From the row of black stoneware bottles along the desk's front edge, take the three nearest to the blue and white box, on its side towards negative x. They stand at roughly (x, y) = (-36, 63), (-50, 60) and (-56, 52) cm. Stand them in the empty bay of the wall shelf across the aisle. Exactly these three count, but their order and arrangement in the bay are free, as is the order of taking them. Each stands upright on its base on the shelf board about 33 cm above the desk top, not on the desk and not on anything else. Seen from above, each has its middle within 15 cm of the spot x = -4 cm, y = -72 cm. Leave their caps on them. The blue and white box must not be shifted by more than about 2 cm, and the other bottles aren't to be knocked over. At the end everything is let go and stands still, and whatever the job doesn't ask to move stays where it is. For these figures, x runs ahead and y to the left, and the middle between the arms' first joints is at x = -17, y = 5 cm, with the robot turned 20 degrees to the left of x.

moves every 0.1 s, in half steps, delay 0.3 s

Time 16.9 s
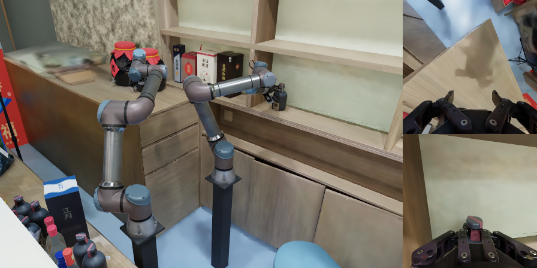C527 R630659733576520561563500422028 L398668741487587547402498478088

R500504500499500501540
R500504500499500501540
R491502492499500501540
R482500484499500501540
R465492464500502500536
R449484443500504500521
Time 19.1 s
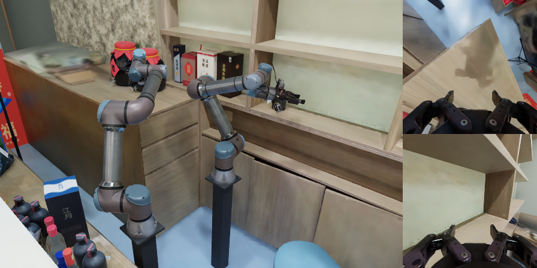C527 R646654661598521501501500400084 L398668741487587547402498478088

R470518254500568500500
R452522256500568500500
R431526262500568500500
R416528267500568500500
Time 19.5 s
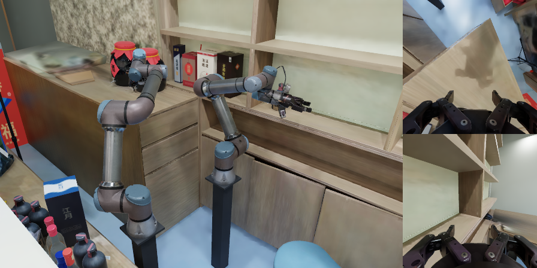C527 R648655627593521471470500405085 L398668741487587547402498478088

R399532274500568500500
R388536280500568500500
R373538288500566500500
R364540295500566500500
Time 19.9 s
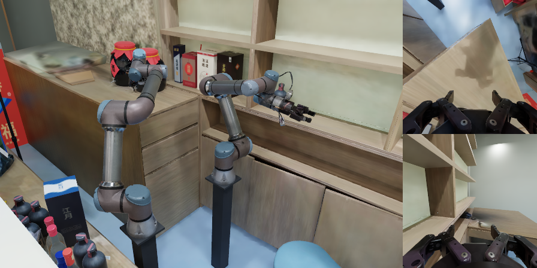C527 R641658602583521449447500415085 L398668741487587547402498478088

R351542303500566500500
R345544311500566500500
R334548320500566500500
R327550327500566500500
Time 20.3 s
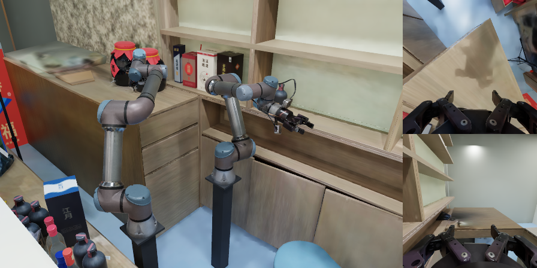C527 R625663573563521425424500435085 L398668741487587547402498478088

R319552336501566501500
R314554342501566501500
R307556350501566501500
R303558357500566500500
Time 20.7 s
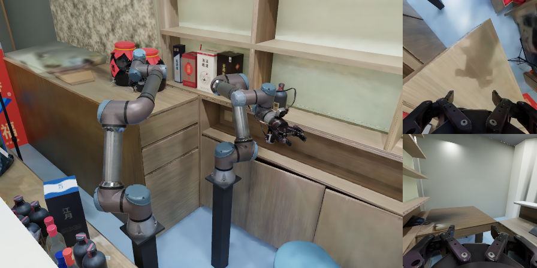C527 R606668551541520411409500459085 L398668741487587547402498478088

R300560364500566500500
R296562372500566500500
R293564377500566500500
R291566383500566500500
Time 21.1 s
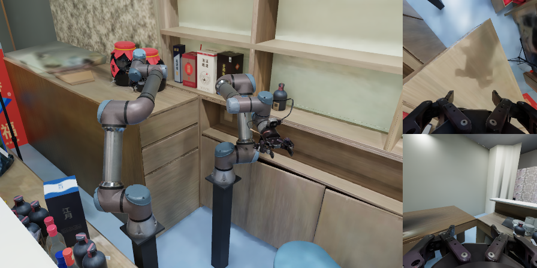C527 R586674535518521404402500482085 L398668741487587547402498478088

R288570389500564500500
R286572395500564500500
R285572399500564500500
R282572402500564500500
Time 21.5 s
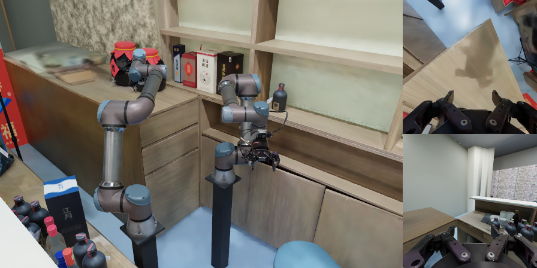C527 R558683518488521403401500512085 L398668741487587547402498478088

R281572406500564500500
R281574409500564500500
R280576414500564500500
R280578416500564500500
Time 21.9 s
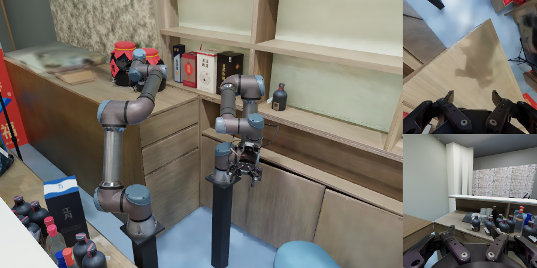C527 R533692506463521410407500538085 L398668741487587547402498478088

R279578421500564500500
R279580424500562500500
R278580428500560500500
R276582429500560500500
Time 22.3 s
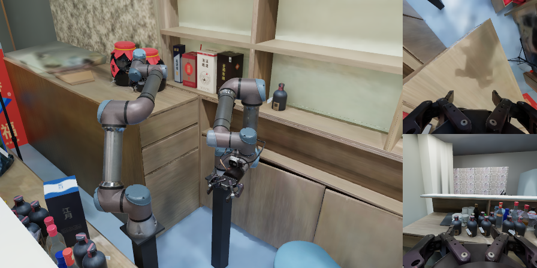C527 R507701495440521423421500561085 L398668741487587547402498478088

R277582432501558501500
R277584435501556501500
R277584438501554501500
R276586442500554500500
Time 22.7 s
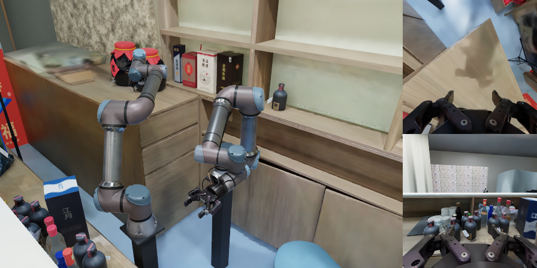C527 R480710486423521440439500579085 L398668741487587547402498478088

R276586445500550500500
R277586449500548500500
R288584456500542500500
R298580462500538500500
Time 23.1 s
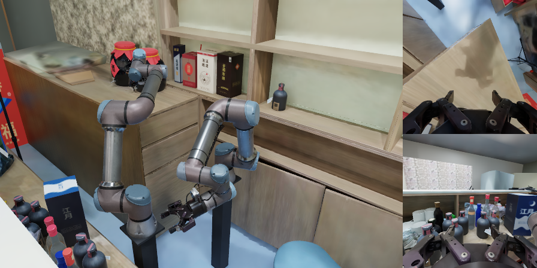C527 R457719479412521456455500590085 L398668741487587547402498478088

R318572469500530500500
R337566475500524500500
R363556482500518500500
R385546488500514500500
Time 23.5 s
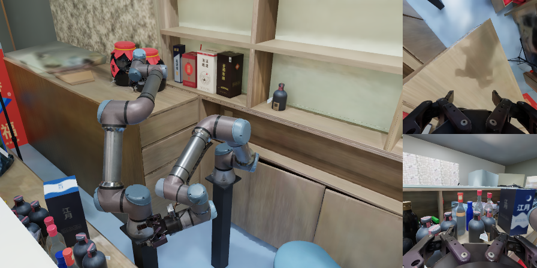C527 R432728473406521473472500596085 L398668741487587547402498478088

R413536492500510500500
R435526495500506500500
R459518498
R474510499
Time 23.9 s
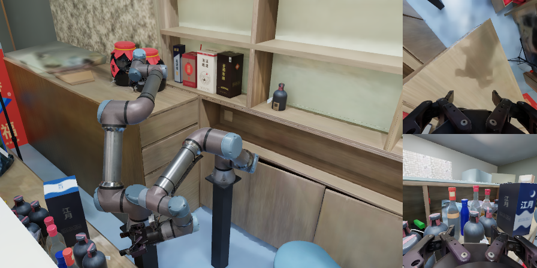C527 R413736470404521482481500598085 L398668741487587547402498478088

R487506499
R492504500
R494502500
R497502500
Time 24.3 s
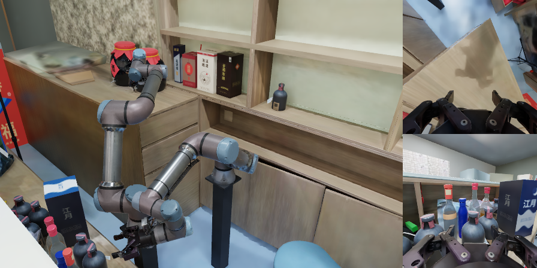C527 R408738470404521483483501598085 L398668741487587547402498478088

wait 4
R489504498500500500492
R479506497500500500492
R450512493500500500484
R424518489500500500484
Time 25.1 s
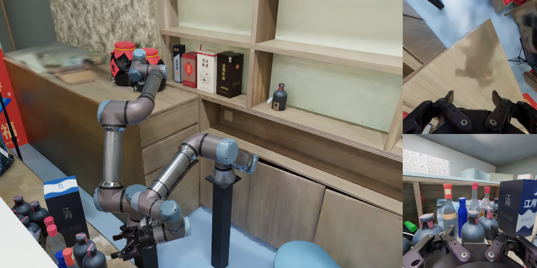C527 R408738470404521483483500598085 L398668741487587547402498478088

R408520485500500500482
R400522483500500500485
R408520485500500500485
R417518488500500500488
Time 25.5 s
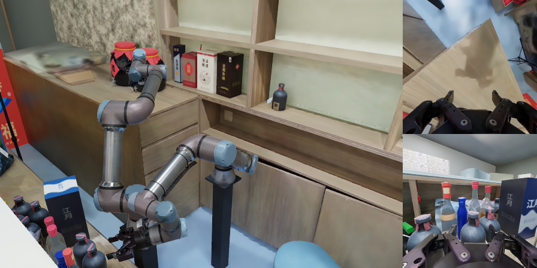C527 R401740469404521483483500598072 L398668741487587547402498478088

R436514491500500500492
R453510493500500500494
R470506495500500500460
R481504497500500500460
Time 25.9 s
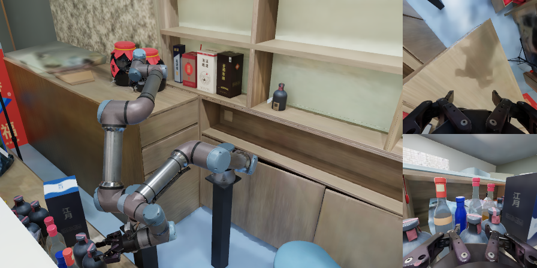C527 R390742467404521483483500598059 L398668741487587547402498478088

R490502499500500500460
R496500499500500500460
R499500499500500500460
R499500501500500500470
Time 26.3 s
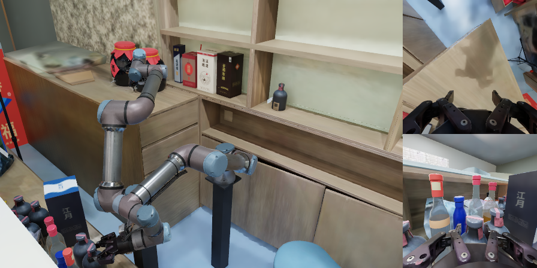C527 R387743467404521483483500598051 L398668741487587547402498478088

R500500500500500500471
R499500501500500500471
R503490503500500500471
R507478501
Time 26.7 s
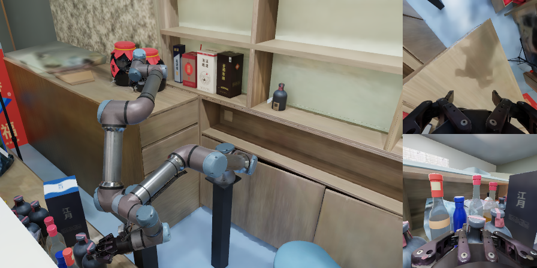C527 R387743467404521483482500598029 L398668741487587547402498478088

R532452507
R556426510500498500490
R600396517499494501490
R637380523499490501490
R670378531499486501490
R695378537499482501490
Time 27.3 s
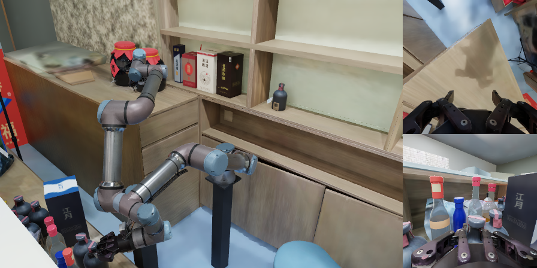C527 R390738468404522483482499598029 L398668741487587547402498478088

R712382542499476501490
R721388547497472500490
R727392549497468500490
R730398552497464500490
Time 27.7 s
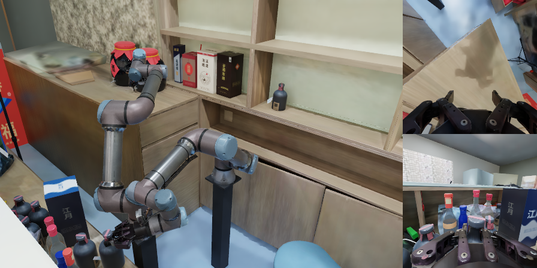C527 R408727471405522478477499597029 L398668741487587547402498478088

R731400553499462501490
R730402555499458501490
R731404556499454501490
R731406559499452501490
